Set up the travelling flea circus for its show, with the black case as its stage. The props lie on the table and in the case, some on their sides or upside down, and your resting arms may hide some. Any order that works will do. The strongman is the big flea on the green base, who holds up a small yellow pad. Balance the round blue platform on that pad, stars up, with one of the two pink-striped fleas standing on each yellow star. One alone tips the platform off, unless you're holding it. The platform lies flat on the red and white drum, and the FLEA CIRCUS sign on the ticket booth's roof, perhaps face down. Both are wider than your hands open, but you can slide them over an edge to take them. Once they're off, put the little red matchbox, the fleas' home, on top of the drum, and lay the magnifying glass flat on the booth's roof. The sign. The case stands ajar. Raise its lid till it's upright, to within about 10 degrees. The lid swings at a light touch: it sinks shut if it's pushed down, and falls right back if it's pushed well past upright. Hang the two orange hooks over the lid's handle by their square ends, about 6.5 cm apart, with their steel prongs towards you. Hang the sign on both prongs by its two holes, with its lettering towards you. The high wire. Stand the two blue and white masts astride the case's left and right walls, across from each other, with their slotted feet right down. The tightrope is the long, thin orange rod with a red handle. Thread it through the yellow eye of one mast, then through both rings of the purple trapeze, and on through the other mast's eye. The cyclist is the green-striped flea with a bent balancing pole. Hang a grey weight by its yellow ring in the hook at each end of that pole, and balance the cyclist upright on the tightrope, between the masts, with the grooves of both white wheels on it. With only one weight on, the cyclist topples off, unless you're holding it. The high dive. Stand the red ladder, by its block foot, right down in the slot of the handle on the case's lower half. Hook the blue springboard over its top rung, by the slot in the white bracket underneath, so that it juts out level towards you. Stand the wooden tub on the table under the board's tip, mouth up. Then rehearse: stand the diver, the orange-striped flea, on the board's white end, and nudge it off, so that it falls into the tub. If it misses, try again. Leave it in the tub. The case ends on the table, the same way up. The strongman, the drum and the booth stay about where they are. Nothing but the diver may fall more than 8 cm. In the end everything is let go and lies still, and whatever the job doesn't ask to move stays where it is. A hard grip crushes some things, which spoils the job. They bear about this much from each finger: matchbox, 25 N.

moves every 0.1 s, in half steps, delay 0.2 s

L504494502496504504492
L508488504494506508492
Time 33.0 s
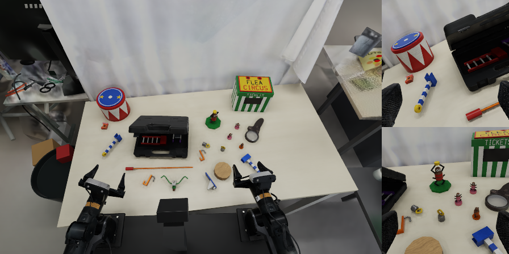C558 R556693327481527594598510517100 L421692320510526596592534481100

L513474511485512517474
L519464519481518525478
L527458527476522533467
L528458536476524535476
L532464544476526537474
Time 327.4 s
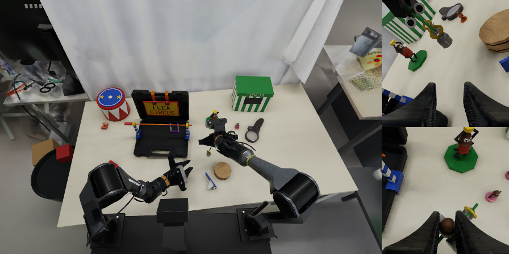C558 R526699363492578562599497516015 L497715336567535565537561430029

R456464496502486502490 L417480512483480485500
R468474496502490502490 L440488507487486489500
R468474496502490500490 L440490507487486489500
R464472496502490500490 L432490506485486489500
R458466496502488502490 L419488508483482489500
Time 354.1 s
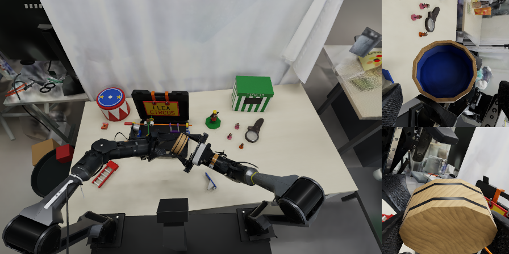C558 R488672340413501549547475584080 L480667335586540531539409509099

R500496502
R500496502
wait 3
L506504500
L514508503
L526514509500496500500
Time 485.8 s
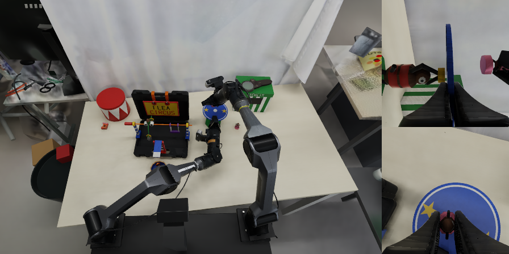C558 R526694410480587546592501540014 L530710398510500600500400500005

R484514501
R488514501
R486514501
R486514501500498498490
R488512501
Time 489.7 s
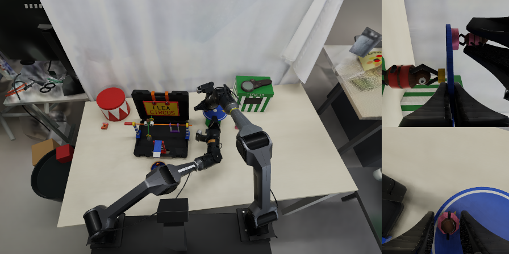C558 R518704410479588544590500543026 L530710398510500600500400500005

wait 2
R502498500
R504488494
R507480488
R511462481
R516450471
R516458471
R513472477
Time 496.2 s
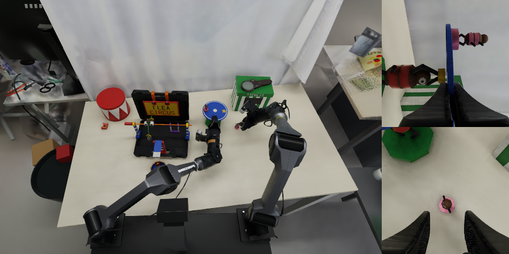C558 R568721398463587534568500573034 L530710398510500600500400500005

R487532513502494498500
R487524515
R487518515
R487516515502498500500
R491508512
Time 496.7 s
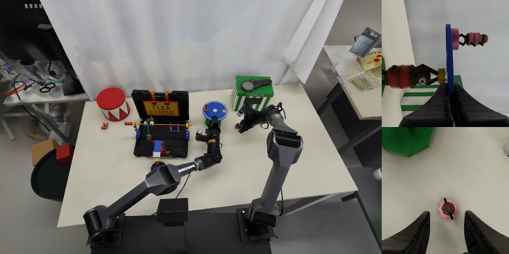C558 R566729399463587532566501575034 L530710398510500600500400500005

R493506510
R493506512
R491508512
R489506511
R491504512
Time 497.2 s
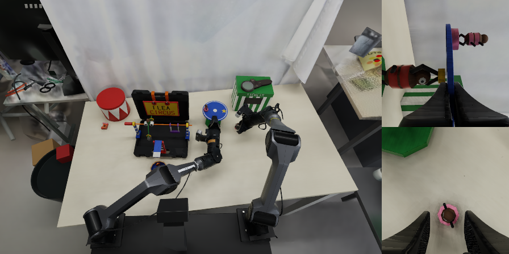C558 R565732400462587532566501575034 L530710398510500600500400500005

R491504512
R493500510
R496496508
R498494508
R498494508
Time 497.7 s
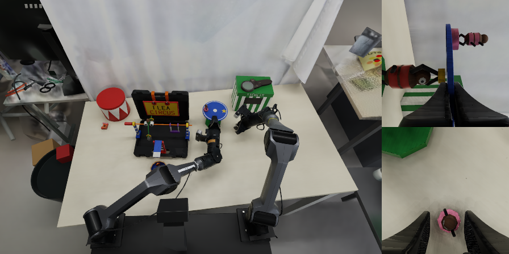C558 R564735401462587531566501575034 L530710398510500600500400500005

R498494508502498500473
R498496504502498500473
R498498502502498500486
R498498500500498500493
R498500500500500500493
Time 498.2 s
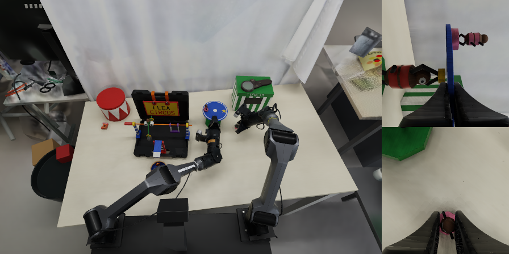C558 R564734402462587532565500576015 L530710398510500600500400500005

R498500498500500500493
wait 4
R504492498
R506486496
R510466495500502500490
R513446491
R513422487498508500490
R515410485498510500490
R513398487498518500490
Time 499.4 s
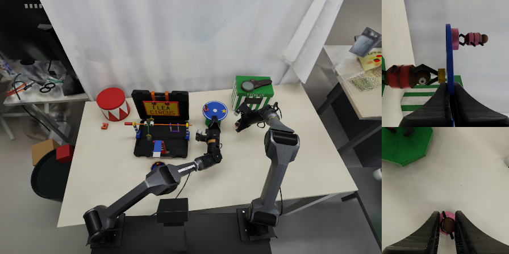C558 R563729402463586534565498576015 L530710398510500600500400500005

R509392490498522500490
R496390496498530500490
R486392499498534500490
R468402506500540502490
R457410510500544502490
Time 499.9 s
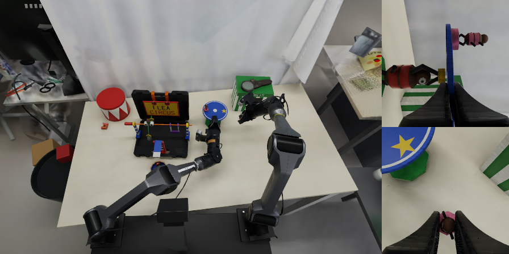C558 R565709401468586539576499565015 L530710398510500600500400500005

R445434517498546502490
R443452525500546500490
R461472520500534500490
R469488520504526498490
R473500523504520496490
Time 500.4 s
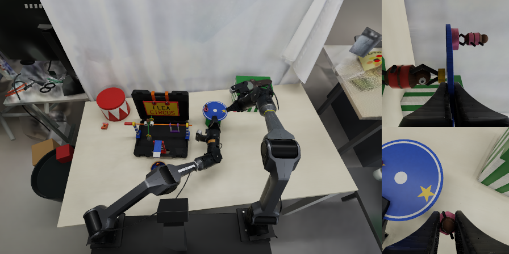C558 R553695403479587544591501542015 L530710398510500600500400500005

R475506525504518494490
R475508525504516494490
R485504519504512496490
R493502518506508496490
R495502516506506496490
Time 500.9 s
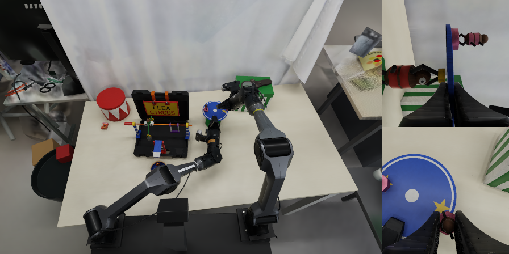C558 R546697406486588546595500530015 L530710398510500600500400500005

R495504518504506496490
R493508516504506498490
R495508514
R497504514
R499506512
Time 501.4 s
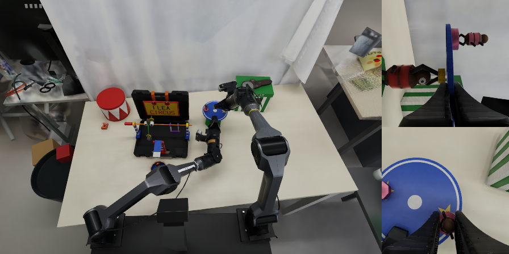C558 R543699407488588547596499527015 L530710398510500600500400500005

R504506508
R504504508
R506502506
R506502506
R506502506
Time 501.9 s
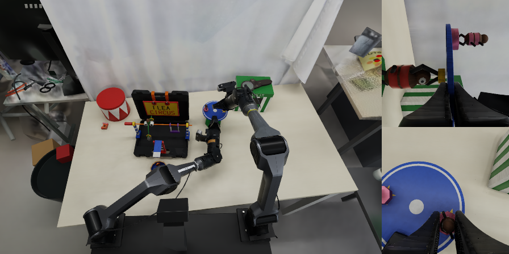C558 R542700408488587548596499526015 L530710398510500600500400500005

R506502506
R504500504
hold
hold
hold
hold
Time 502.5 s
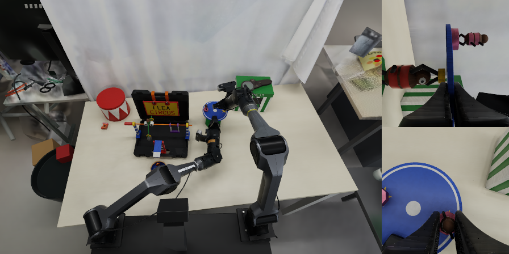C558 R543700409490587549597497526015 L530710398510500600500400500005

R502504500
R504510500498500500490
R504516500
R504522500
R504520500
R504518500
R504512500
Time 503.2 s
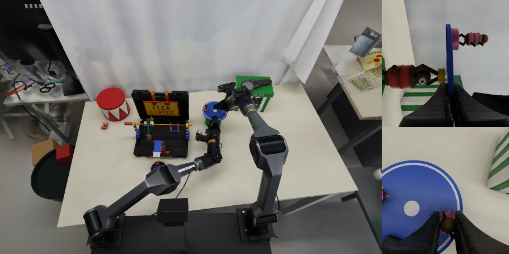C558 R543702409490587548597497526015 L530710398510500600500400500005

R504508500
R502506500498500500507
R502504500
hold
hold
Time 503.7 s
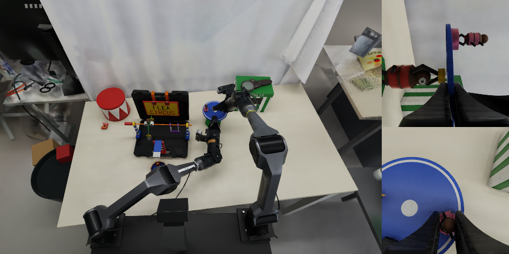C558 R543704409490587548597497526015 L530710398510500600500400500005

R504498500
R502498500500500500514
R500498500500500500512
R500498500500500500506
hold
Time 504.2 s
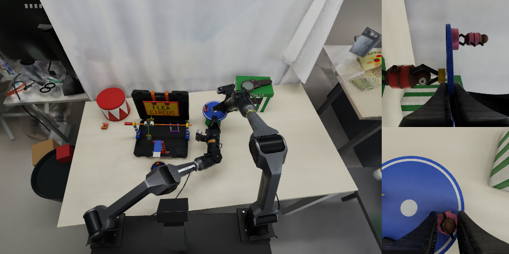C558 R543705409490587548597497526023 L530710398510500600500400500005

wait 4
R502492494
R503484488
R505466480
R505448472
R505454472
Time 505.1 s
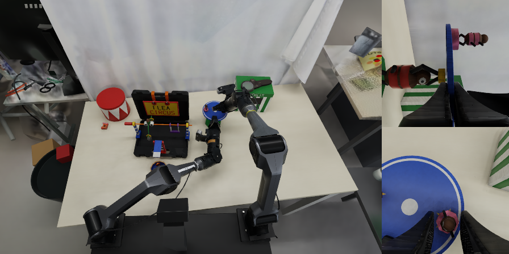C558 R543704408490588547597497526026 L530710398510500600500400500005

R505466476
R505484484
R505496488
R504502492
R504502494
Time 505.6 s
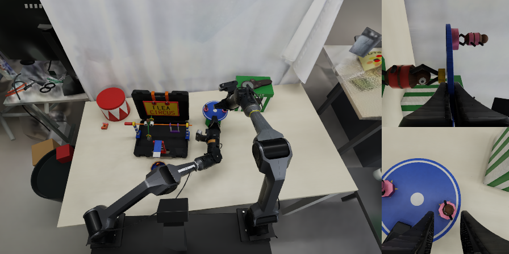C558 R544696405490587548597497526026 L530710398510500600500400500005

R504500494
R502502494
R502500494
R502500496
hold
hold
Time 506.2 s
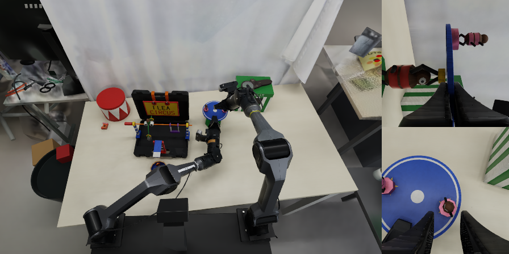C558 R544696404490587548597497526026 L530710398510500600500400500005

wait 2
L500500502
L500502502
L500506502
L500504502
hold
L500502502500500500508
L500502502
L500502502500500500514
